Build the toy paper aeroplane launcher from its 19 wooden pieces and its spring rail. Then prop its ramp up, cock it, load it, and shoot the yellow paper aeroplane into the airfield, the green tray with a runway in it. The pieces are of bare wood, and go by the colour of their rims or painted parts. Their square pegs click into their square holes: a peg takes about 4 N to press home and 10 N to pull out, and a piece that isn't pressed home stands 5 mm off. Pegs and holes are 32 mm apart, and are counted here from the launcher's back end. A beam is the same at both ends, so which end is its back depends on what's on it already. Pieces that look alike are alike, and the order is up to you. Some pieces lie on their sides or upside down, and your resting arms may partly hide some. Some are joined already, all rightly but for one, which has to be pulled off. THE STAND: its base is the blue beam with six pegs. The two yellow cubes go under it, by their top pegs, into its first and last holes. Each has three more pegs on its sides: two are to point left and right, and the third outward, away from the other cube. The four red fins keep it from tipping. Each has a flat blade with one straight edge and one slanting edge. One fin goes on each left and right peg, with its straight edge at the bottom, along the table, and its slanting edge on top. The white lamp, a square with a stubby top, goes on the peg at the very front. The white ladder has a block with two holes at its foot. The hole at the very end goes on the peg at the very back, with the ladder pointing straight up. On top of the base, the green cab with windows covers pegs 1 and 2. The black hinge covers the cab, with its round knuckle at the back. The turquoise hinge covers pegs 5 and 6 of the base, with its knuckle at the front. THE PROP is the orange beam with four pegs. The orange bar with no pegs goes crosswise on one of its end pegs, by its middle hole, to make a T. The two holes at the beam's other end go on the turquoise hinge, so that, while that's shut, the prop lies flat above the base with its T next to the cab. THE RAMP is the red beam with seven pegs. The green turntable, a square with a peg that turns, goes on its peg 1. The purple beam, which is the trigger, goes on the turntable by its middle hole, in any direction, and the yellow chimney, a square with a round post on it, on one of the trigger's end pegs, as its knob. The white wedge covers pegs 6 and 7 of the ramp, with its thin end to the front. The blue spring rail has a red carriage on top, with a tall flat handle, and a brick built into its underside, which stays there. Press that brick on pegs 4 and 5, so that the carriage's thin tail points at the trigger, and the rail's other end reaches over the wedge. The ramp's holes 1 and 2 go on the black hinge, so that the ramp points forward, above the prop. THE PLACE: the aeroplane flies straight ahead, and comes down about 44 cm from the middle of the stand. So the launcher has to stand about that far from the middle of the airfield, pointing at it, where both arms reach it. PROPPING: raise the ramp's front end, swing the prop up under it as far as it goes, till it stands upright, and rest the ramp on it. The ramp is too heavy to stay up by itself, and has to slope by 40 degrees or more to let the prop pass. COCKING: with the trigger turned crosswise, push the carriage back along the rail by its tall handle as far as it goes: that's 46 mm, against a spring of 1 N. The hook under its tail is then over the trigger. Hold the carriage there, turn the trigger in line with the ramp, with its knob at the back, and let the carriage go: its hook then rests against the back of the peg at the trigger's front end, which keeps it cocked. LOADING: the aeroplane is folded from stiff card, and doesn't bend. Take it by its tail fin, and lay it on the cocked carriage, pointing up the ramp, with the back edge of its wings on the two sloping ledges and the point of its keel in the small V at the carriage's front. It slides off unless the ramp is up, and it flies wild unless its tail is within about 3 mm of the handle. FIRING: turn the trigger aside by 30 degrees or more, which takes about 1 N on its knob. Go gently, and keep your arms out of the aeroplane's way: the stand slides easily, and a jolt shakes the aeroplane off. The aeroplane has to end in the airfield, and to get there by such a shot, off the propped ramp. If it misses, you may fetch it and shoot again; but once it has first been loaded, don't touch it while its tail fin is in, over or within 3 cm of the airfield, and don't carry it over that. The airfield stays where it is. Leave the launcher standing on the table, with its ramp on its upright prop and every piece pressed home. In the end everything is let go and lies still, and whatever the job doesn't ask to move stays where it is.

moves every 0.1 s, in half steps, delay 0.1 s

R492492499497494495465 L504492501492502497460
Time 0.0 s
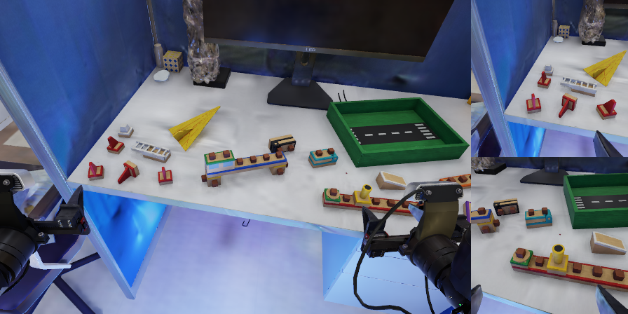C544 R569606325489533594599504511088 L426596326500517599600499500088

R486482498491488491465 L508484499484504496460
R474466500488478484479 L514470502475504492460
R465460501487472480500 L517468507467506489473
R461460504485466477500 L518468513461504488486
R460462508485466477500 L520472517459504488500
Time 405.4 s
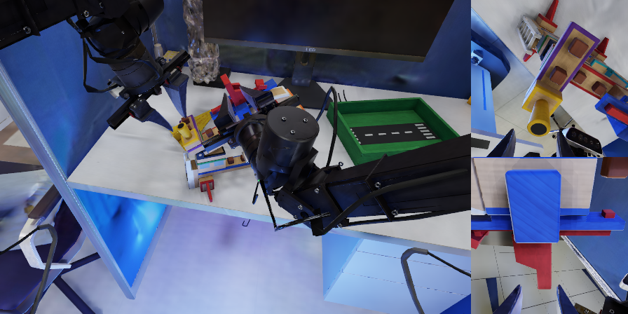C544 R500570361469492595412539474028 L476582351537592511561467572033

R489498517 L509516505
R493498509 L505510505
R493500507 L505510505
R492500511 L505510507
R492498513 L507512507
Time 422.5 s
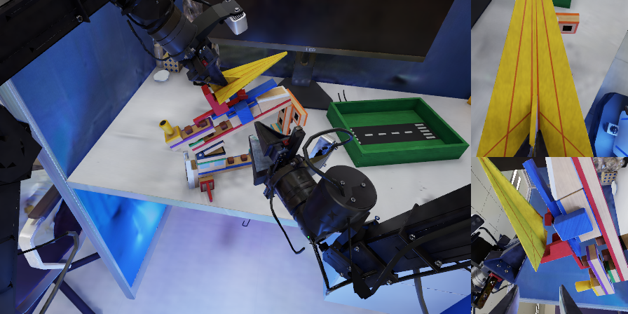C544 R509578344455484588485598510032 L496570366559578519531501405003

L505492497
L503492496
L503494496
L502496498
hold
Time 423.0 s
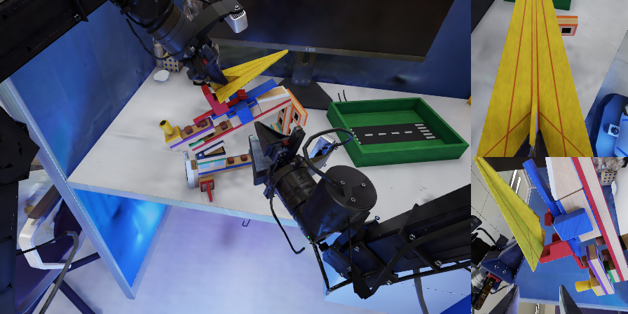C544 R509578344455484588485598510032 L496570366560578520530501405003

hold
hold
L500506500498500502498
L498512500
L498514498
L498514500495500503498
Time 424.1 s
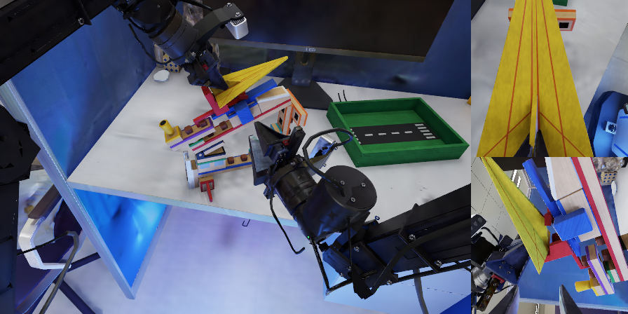C544 R509578344455484588485598510032 L496572365559579518529500404003

L498506502
L498508502
L498506502
L498506502
L498506502
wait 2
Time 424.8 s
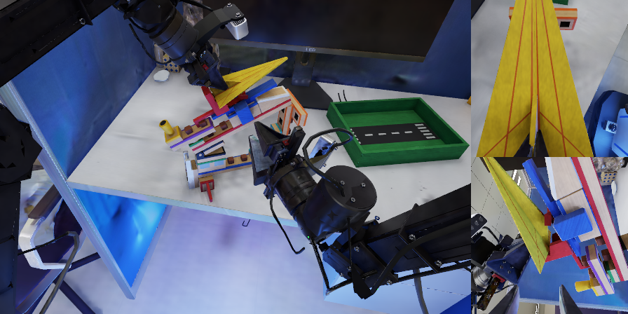C544 R509578344455484588485598510032 L496572366559579518530500404003

hold
L500500500500500500514
L500500500500500500506
hold
hold
hold
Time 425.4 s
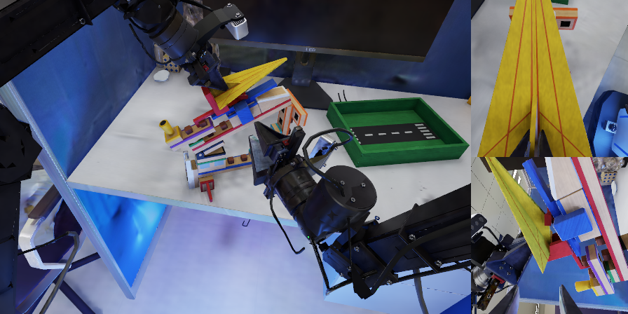C544 R509578344455484588485598510032 L496572366559579518530500405007

hold
hold
L500500500500500500507
L500500500500500500507
hold
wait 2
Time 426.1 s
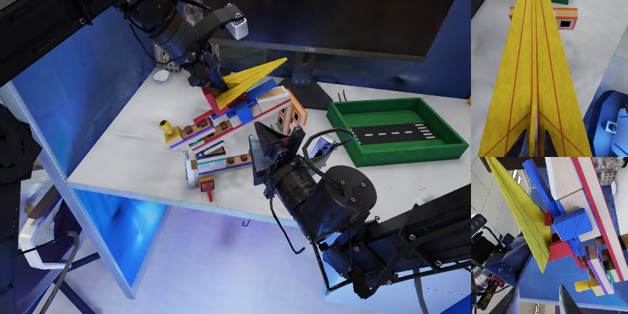C544 R509578344455484588485598510032 L496572366559579518530500405013

hold
L484480496
L469458491
L446466496500502488500
L431488503499506478500
L446494510501506480500
L457500503510506475536
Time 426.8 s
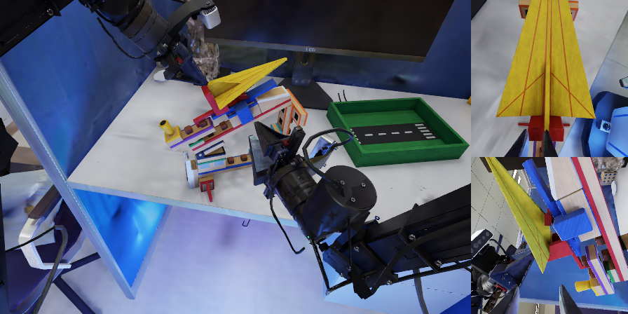C544 R509578344455484588485598510032 L485569366563576517531495405013

L459516492511508469536
L454516497513508470522
L453518493517506470500
L455522479517504470500
L458520471519504471500
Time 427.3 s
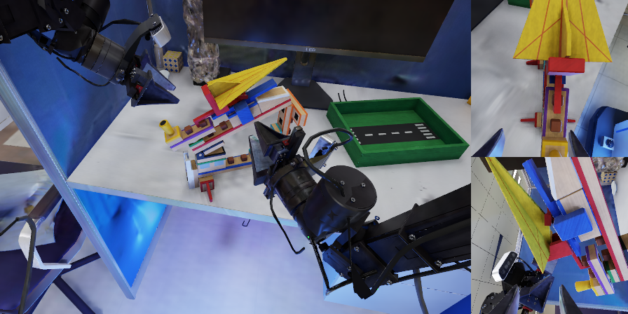C544 R509578344455484588485598510032 L472577364577561518528493404049

L474508484515504480500
L481504481515504482500
L484508473515504482500
L484508473513504484500
L485504481512502488500
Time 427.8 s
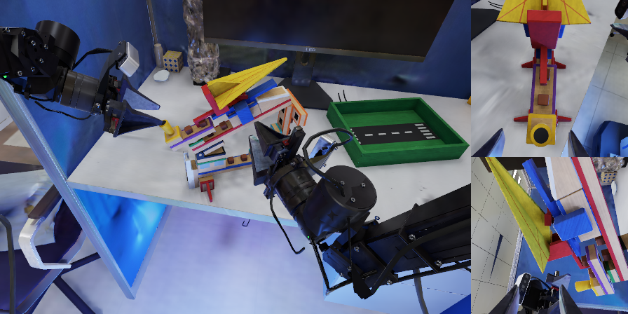C544 R509578344455484588485598510032 L465583358585548522527496404049

L489502482510504489500
L490500484510504489500
L496496489507504491500
L503496492507502493500
L507498491507502493500
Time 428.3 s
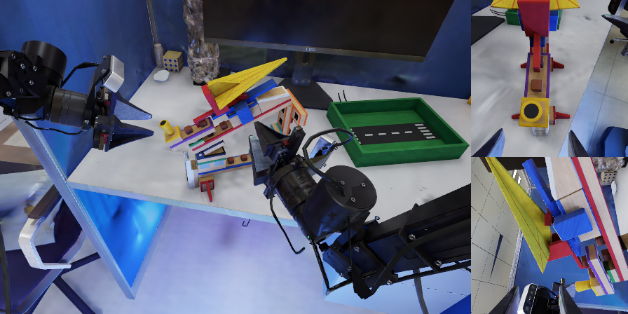C544 R509578344455484588485598510032 L462586354588542523526499404049

L507500491505502493500
L509500493505502493500
L507498495505502493500
L505494497505502495500
L505490497
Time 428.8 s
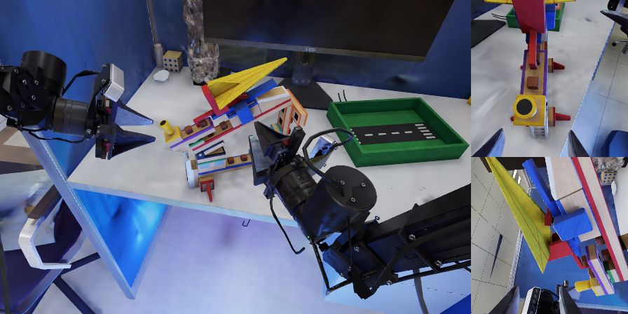C544 R509578344455484588485598510032 L463588353588539525527501404049

L503490496
L503490496
L503492496
L502494498
hold
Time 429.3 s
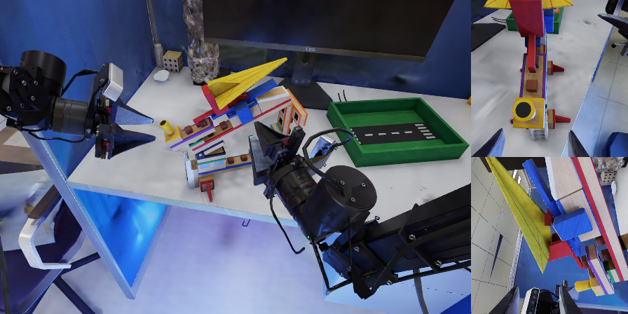C544 R509578344455484588485598510032 L463587353589538525526501404049

hold
hold
L512502504
L521506505
L527512508
L524516512
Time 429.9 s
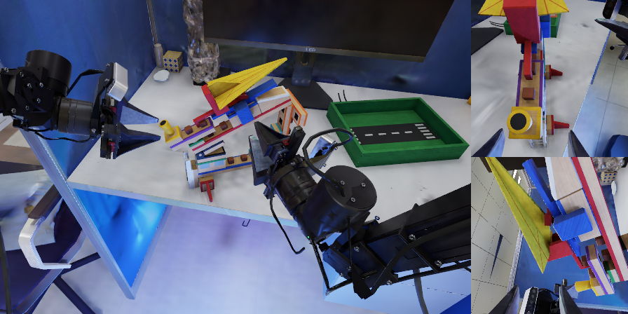C544 R509578344455484588485598510032 L466587353590536524525502403049

L524518514
L522520514
L513516508
L504512503
L500510498
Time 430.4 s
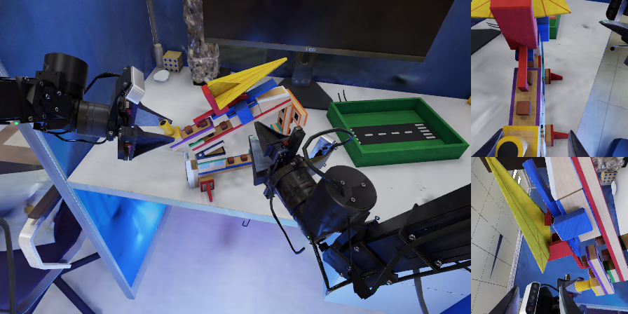C544 R509578344455484588485598510032 L471589354590536524525502403049

L501506496
L501504496
L503504494
L503504494
L503504494
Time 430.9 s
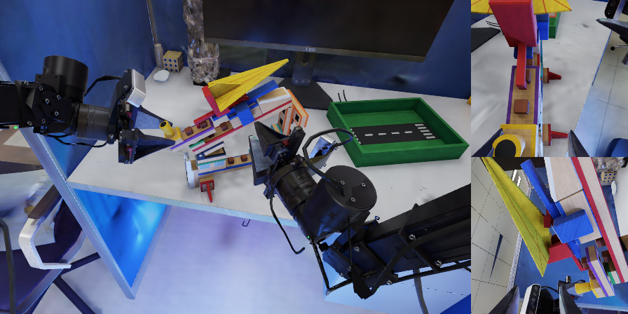C544 R509578344455484588485598510032 L472590353590537525526502403050

L503504494
L505504493
L505504493
L505502493
L505502495
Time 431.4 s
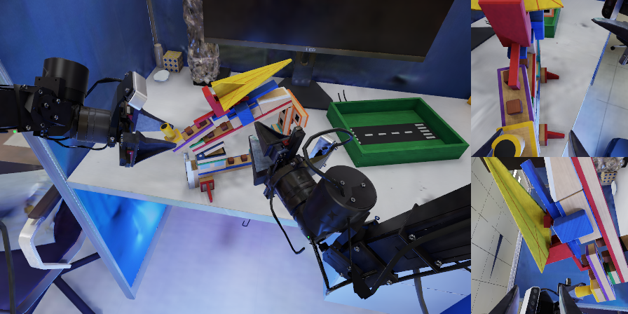C544 R509578344455484588485598510032 L472590351590537525526502403050

L505502495
L505502495
L507502495
L507502497
L504500499
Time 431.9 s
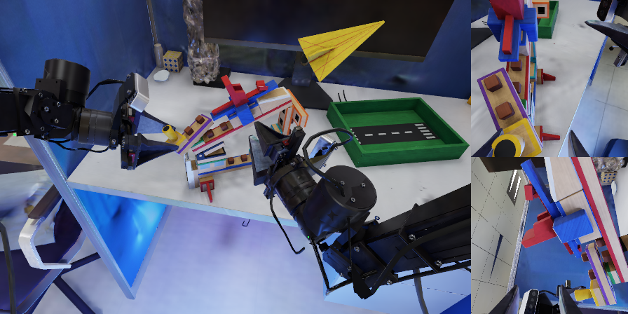C544 R509578344455484588485598510032 L474589350590537524525502403050

L504502499
L507502497
L504502499
hold
L499504504
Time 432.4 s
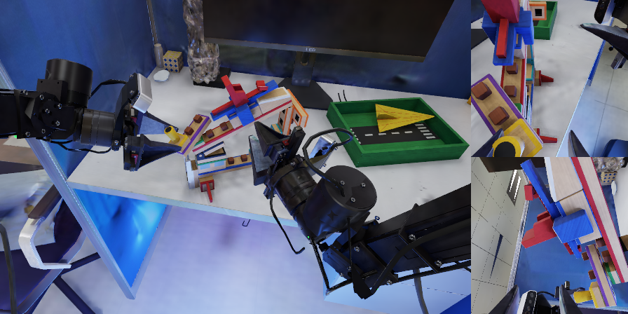C544 R509578344455484588485598510032 L475589349590537524525502403050

L499504504
L499504504
L498504502
hold
hold
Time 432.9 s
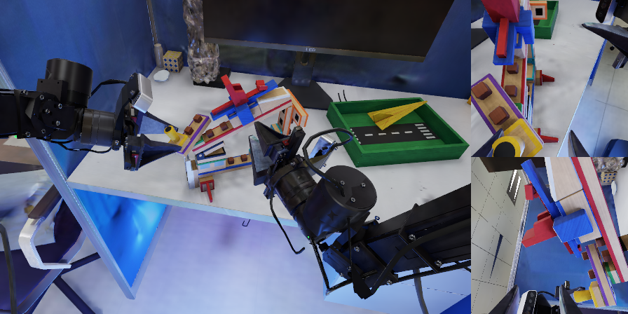C544 R509578344455484588485598510032 L475589349590537525526502403050

L481496495
L463488490
L458480485
L464478484
L470480485
L476484486
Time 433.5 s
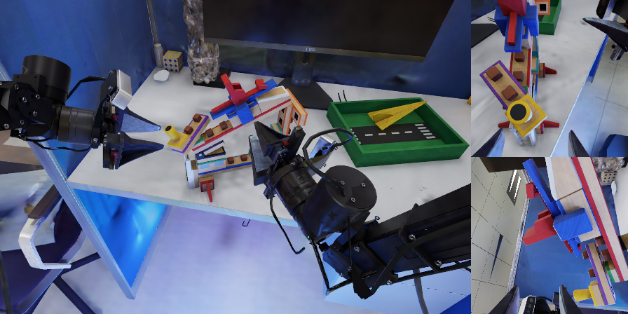C544 R509578344455484588485598510032 L467587348589538526528501404050

L483486489
L487486492
L487486492
L487486492
L489486492
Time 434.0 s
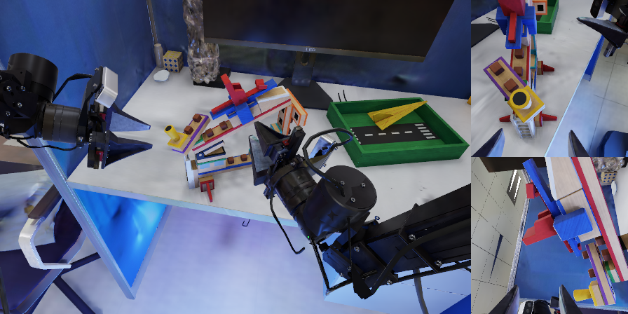C544 R509578344455484588485598510032 L463585346589539525526501404050

L489486492
L491488493
L497490495
L501492496
L501492496
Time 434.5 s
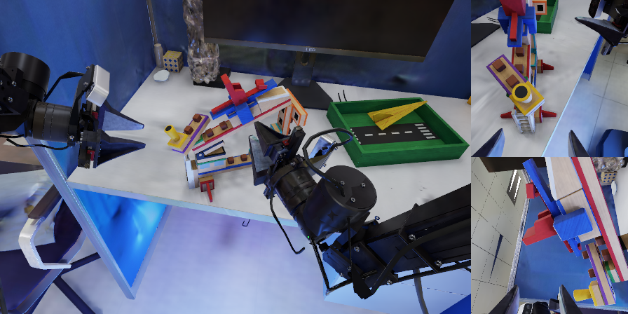C544 R509578344455484588485598510032 L461584345589539525526501403050

L500492498
L500492498
L500494498
hold
hold
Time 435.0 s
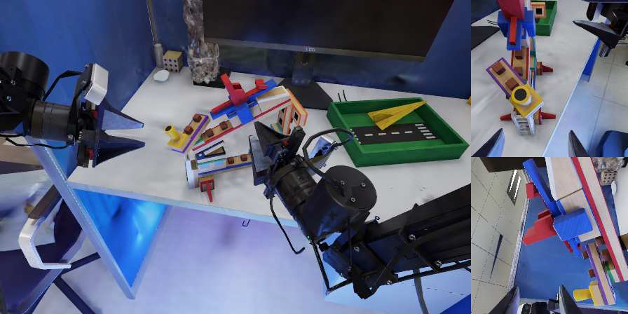C544 R509578344455484588485598510032 L461583345590537524525501403050

hold
hold
hold
hold
hold
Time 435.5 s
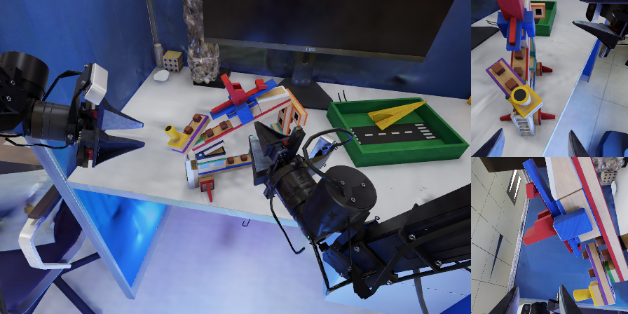C544 R509578344455484588485598510032 L461583345590537524525501403050

hold
hold
hold
hold
hold
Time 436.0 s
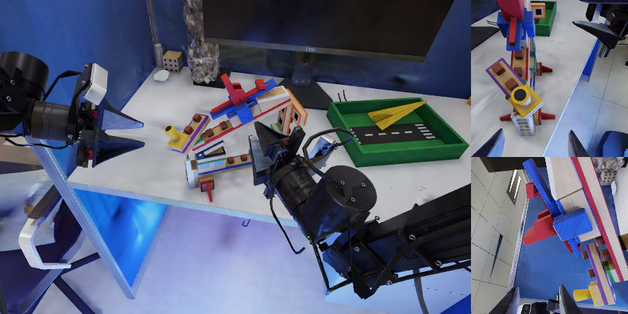C544 R509578344455484588485598510032 L461583345590537524525501403050

hold
hold
hold
hold
hold
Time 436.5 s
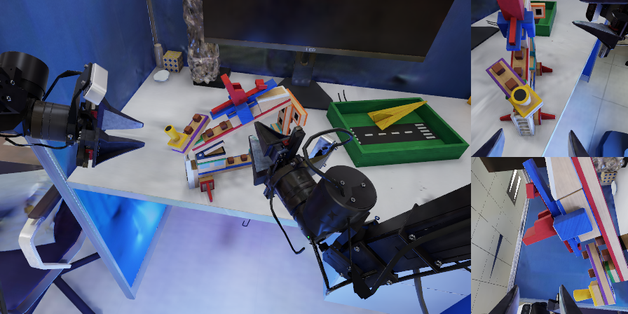C544 R509578344455484588485598510032 L461583345590537524525501403050

done
